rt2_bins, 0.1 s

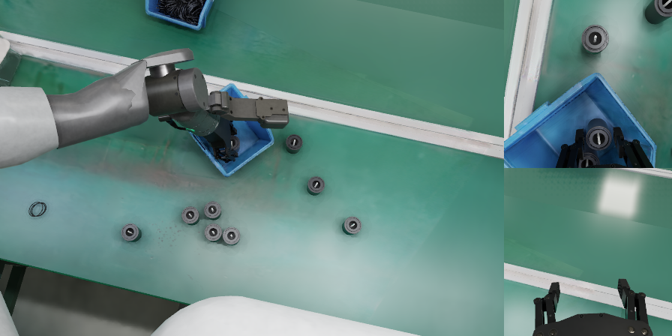R 460 -339 206, 77 19 -60, 26 -96 3, 72. L 388 139 39, 8 -27 -96, -96 -27 0, 37. Camera 126 45 903, 25 5 -97, 21 -98 0

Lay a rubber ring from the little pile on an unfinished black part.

0 128 128 128 128 128 128 0 127 130 136 128 128 128 127
